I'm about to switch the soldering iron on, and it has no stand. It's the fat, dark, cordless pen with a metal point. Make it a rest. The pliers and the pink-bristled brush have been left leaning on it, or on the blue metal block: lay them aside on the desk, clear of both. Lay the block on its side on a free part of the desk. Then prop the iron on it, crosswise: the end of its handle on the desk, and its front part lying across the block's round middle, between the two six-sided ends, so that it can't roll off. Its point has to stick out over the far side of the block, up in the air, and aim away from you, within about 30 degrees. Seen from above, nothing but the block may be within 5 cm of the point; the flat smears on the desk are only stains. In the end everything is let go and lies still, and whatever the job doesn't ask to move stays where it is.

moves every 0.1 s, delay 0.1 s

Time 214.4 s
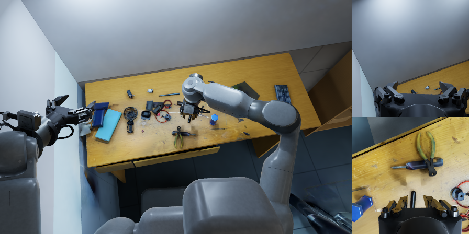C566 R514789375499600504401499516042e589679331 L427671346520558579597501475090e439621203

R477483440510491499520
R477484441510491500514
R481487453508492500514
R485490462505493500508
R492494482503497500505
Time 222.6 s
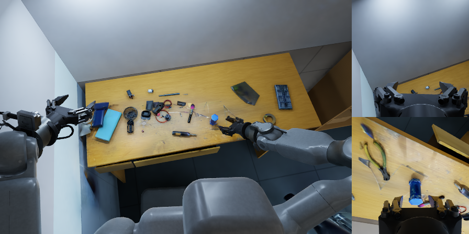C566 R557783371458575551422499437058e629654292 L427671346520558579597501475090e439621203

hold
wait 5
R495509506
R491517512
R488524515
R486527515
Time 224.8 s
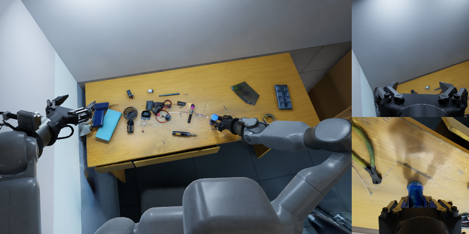C566 R548796381457575550423499436032e622664308 L427671346520558579597501475090e439621203

R499475501
R500475502
R500485501
R500493502
hold
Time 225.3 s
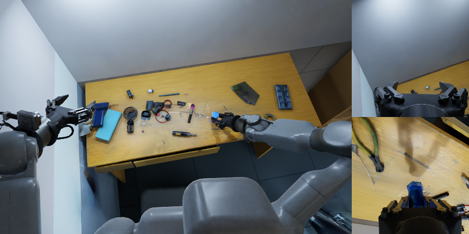C566 R548788381457575551423499436032e623659304 L427671346520558579597501475090e439621203

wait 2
R501500503496505503490
R502500506491509505490
R501499512487514508490
R500499516484517510490
R500499517483518511490
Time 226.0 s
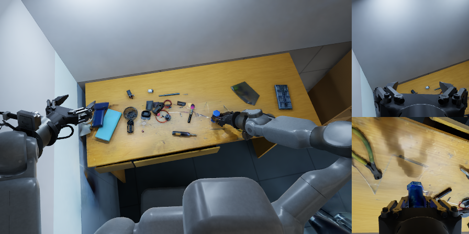C566 R549789384458580543413479455032e623661305 L427671346520558579597501475090e439621203

R500499518483518511490
R500499518482518510490
R500500518482517510490
R501500518483517510490
R502501517483518510490
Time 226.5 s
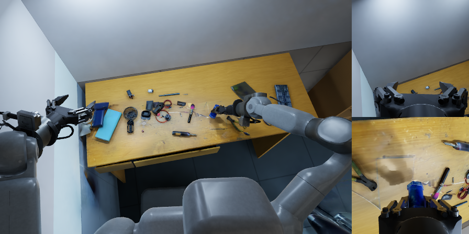C566 R550789391454584529412453496032e620665310 L427671346520558579597501475090e439621203

R502501517482518510490
R501501517482518510490
R501502518483518509490
R501503517482518509490
R501503516482518510490
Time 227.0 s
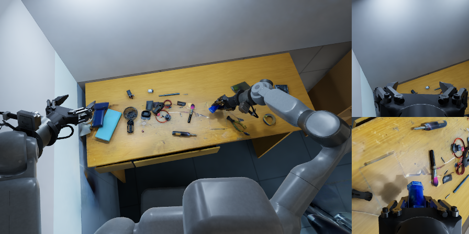C566 R550790398446583517428445542032e616671316 L427671346520558579597501475090e439621203

R502503517482517510490e494524512
R502503515482517509490e498529510
R501502517482518510490
R501502516482519511490
R502504516482518510490
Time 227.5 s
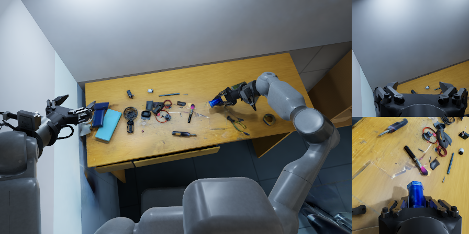C566 R551790405436576509458455579032e613684321 L427671346520558579597501475090e439621203

R501504515482518510490e500538505
R501503516482518510490e500540503
R500504515483518511490
R502508515484517510490
R499518508490510506490
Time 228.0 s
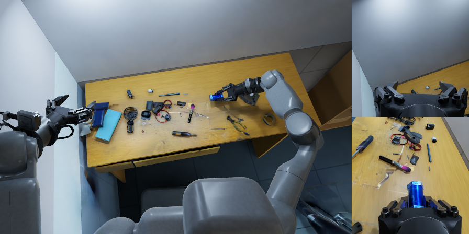C566 R552792412426566507492480598032e610699324 L427671346520558579597501475090e439621203

R499526505495505503490
R498522500
R498516500
R498506500501500500516
R498501501501500500516
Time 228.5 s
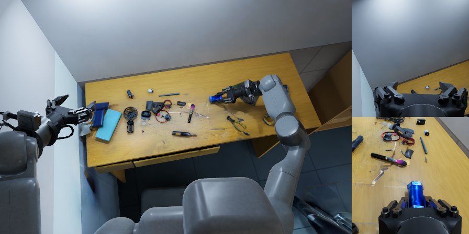C566 R552801413424565508497484599034e606708325 L427671346520558579597501475090e439621203

R499499500500499500513e500503499
hold
hold
R498501499
hold
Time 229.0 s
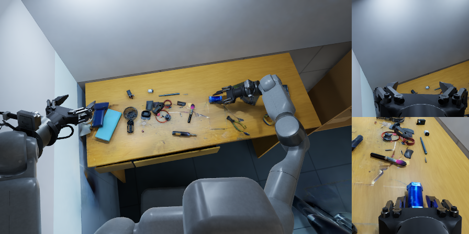C566 R552801413424565508496484599046e606709325 L427671346520558579597501475090e439621203

hold
hold
hold
hold
hold
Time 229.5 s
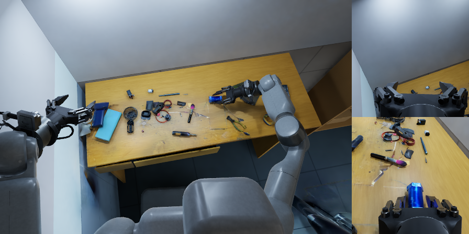C566 R552801413424565508496484599046e608706325 L427671346520558579597501475090e439621203

R498487497
R496474495499501498500
R486468482499502494500
R476469468498503490500
R465476453496502488500
R463481452496503487500
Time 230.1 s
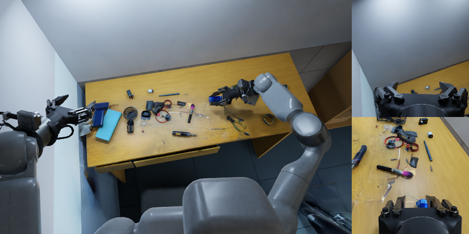C566 R543791402435576509500489599046e615688320 L427671346520558579597501475090e439621203

R461486450496502487500
R460488449496502487500
R460489450496502486500e490473498
R458489450496502486500e483476503
R457488453496502488500
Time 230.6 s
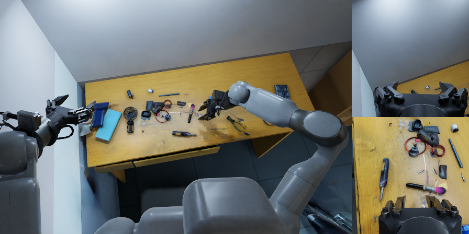C566 R526787379458590506507496600046e613671318 L427671346520558579597501475090e439621203

R459489454496501488500
R468492464497501490500
R474493472498500492500e462471506
R487497486499500496500e473477502
R497499497501498498500
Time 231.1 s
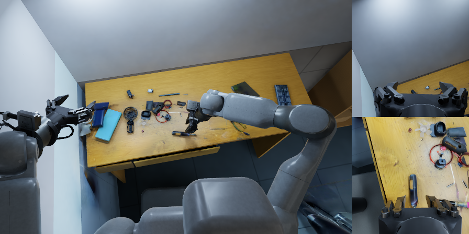C566 R512783362472596502510501600046e601662321 L427671346520558579597501475090e439621203

R503501501
hold
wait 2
R497511500
R494522500
R492531499e476505512
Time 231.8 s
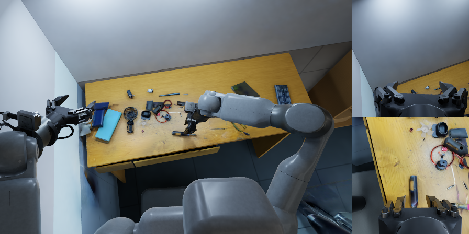C566 R512787363472596503510500600046e597661322 L427671346520558579597501475090e439621203

R491534499e470504512
R495531500
R495526499
R495520499
R496516500e484503505
